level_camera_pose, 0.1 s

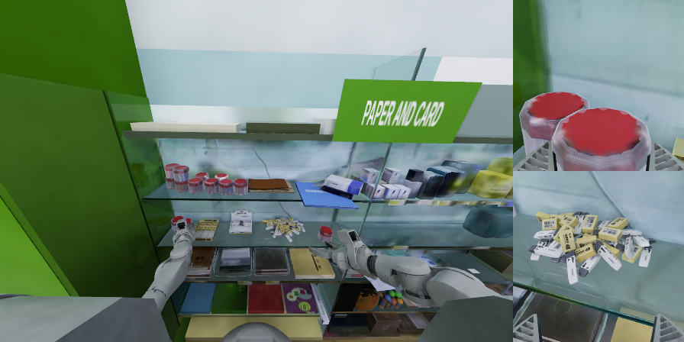R 304 559 497, -28 57 77, 94 0 35, 87. L -409 615 683, -39 31 87, 91 0 41, 71. Base. Camera 675, 1 35 93, 100 -2 0
R576640374472557577594500535087 L398654421461531587591500541071 B500500500

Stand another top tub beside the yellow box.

R576640374472557577594500535088 L398655422461531587591500541067
